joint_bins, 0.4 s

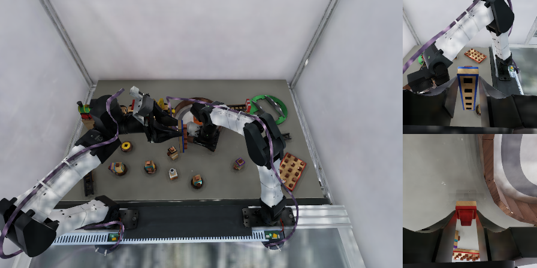R joints 36 116 87 -58 -2 -38, 306 -97 41, 2 9 -100, 97 -26 0, 31. L joints -30 59 54 5 57 0, 193 32 357, 5 -100 1, -100 -5 -1, 32. Camera -184 -23 902, 54 -2 -84, -2 -100 2

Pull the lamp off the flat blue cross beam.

128 128 128 129 128 128 53 128 128 128 128 128 128 0
